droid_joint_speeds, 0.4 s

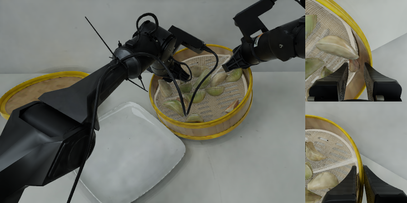R joints 13 115 -85 -12 18 -10, 541 -195 142, 72 9 -69, 40 -86 31, 9. L joints -31 145 -137 14 53 -3, 550 -9 85, 57 -12 -81, 51 83 24, 26. Camera 9 23 531, 70 0 -72, -1 -100 -2

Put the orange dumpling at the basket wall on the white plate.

[0.00, 0.00, 0.02, -0.01, -0.01, 0.02, 1.00, -0.02, 0.08, -0.04, 0.02, -0.04, -0.03, 0.74]
